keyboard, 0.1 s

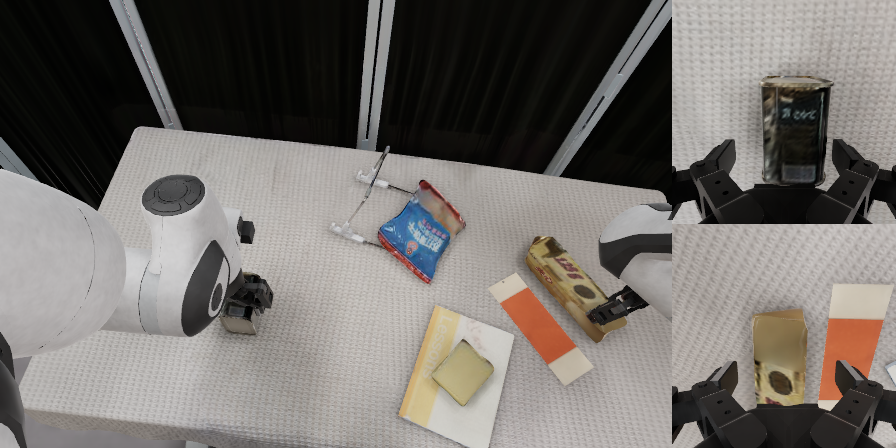R 464 748 312, -9 99 14, -87 -1 -50, 85. L -175 756 310, 2 100 0, 99 -2 -10, 85. Camera 831, 0 85 53, 100 0 0

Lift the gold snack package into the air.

R> a1 f9 w1 L> d2 r9 w2
